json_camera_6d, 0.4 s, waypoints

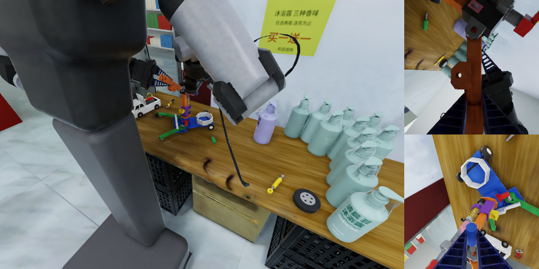R -34 -189 780, 1 29 96, -47 84 -26, 15. L -137 -220 732, 94 33 9, 34 -94 -7, 22. Camera 585, 1 -77 -64
{"right": {"position": [-0.034, -0.189, 0.780], "rotation": [0.881, 0.450, -0.145, -0.472, 0.843, -0.257], "gripper": 0.015}, "left": {"position": [-0.137, -0.220, 0.732], "rotation": [-0.063, -0.102, 0.993, 0.336, -0.939, -0.075], "gripper": 0.022}}

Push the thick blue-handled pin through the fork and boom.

{"right": {"position": [-0.040, -0.192, 0.782], "rotation": [0.882, 0.449, -0.145, -0.472, 0.843, -0.258], "gripper": 0.012}, "left": {"position": [-0.137, -0.220, 0.732], "rotation": [-0.064, -0.102, 0.993, 0.336, -0.939, -0.074], "gripper": 0.019}}
